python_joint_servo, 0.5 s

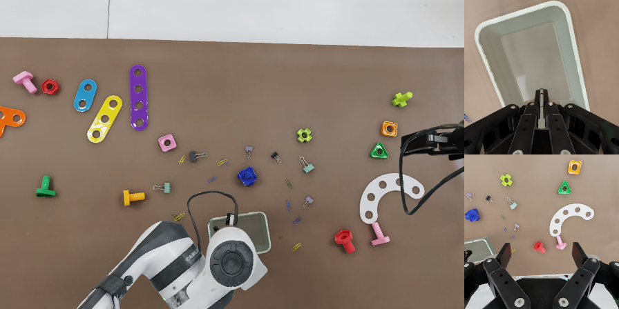R joints 4 -2 0 -96 0 93 10, 539 -356 346, -2 1 -100, -8 -100 -1, 88. L joints -38 8 -15 -128 3 135 45, 356 0 55, 0 -1 -100, -99 11 0, 7. Camera 451 16 883, 15 -3 -99, 1 -100 3
right.servo_j([0.076, -0.039, -0.006, -1.670, 0.006, 1.618, 0.172])
right.gripper.move(0.088)
left.servo_j([-0.663, 0.136, -0.264, -2.226, 0.045, 2.356, 0.785])
left.gripper.move(0.007)

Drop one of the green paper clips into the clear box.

left.servo_j([-0.665, 0.141, -0.264, -2.220, 0.046, 2.354, 0.784])
left.gripper.move(0.022)
